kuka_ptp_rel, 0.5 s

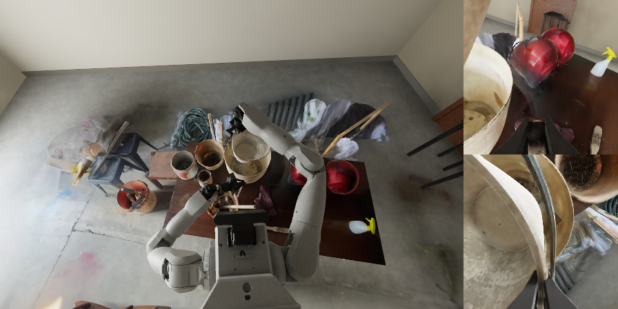R joints -95 -25 87 69 -2 -2 94, 714 -50 496, 2 3 -100, 74 68 4, 5. L joints 12 37 -34 -128 45 39 18, 420 -59 384, 27 -93 -26, -93 -32 19, 14. Camera 48 35 1450, 47 -3 -88, -7 -100 0

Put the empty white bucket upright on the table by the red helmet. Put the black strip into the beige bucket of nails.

R: PTP_REL {A1 0.35, A2 0.09, A3 -0.30, A4 -0.30, A5 0.05, A6 0.24, A7 0.29}
R: GRIP(0.0)
L: PTP_REL {A1 -0.07, A2 0.08, A3 0.10, A4 0.15, A5 -0.11, A6 -0.26, A7 0.13}
L: GRIP(0.0)
